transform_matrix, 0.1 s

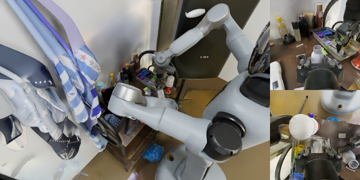R 476 -147 47, 8 -14 -99, -22 96 -15, 39. L 480 -33 39, 75 -35 -57, -42 -91 0, 43. Camera 61 533 917, 45 -46 -77, -72 -69 0
right matrix: -0.972 -0.223 0.079 0.476 -0.233 0.963 -0.139 -0.147 -0.046 -0.153 -0.987 0.047; gripper: 0.039
left matrix: 0.513 -0.422 0.747 0.480 -0.237 -0.907 -0.349 -0.033 0.825 0.002 -0.566 0.039; gripper: 0.043

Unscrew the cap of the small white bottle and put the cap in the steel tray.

right matrix: -0.970 -0.227 0.085 0.478 -0.237 0.961 -0.140 -0.147 -0.050 -0.156 -0.987 0.063
left matrix: 0.519 -0.424 0.742 0.478 -0.244 -0.906 -0.347 -0.032 0.819 -0.001 -0.573 0.037; gripper: 0.025
